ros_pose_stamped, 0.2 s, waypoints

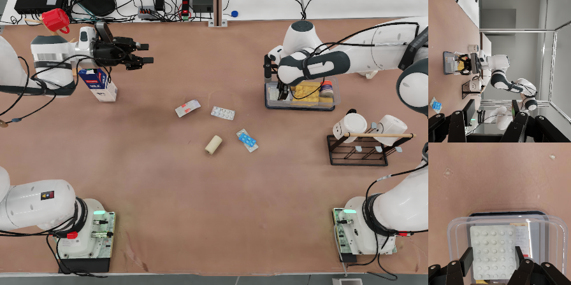R 524 -260 46, -10 0 -100, 99 -7 -10, 67. L 503 248 343, 2 -100 0, 0 0 100, 61. Camera -85 18 1038, 36 1 -93, 0 -100 -2
right_pose: {position: {x: 0.5242, y: -0.2597, z: 0.0463}, orientation: {x: -0.730, y: -0.682, z: 0.035, w: 0.034}}
right_gripper: {position: 0.0666}
left_pose: {position: {x: 0.5029, y: 0.2480, z: 0.3429}, orientation: {x: 0.707, y: 0.007, z: 0.005, w: 0.708}}
left_gripper: {position: 0.0606}

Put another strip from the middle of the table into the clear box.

right_pose: {position: {x: 0.5339, y: -0.2599, z: 0.0414}, orientation: {x: -0.730, y: -0.682, z: 0.030, w: 0.030}}
right_gripper: {position: 0.0261}
left_pose: {position: {x: 0.5029, y: 0.2480, z: 0.3429}, orientation: {x: 0.707, y: 0.007, z: 0.005, w: 0.707}}
left_gripper: {position: 0.0601}
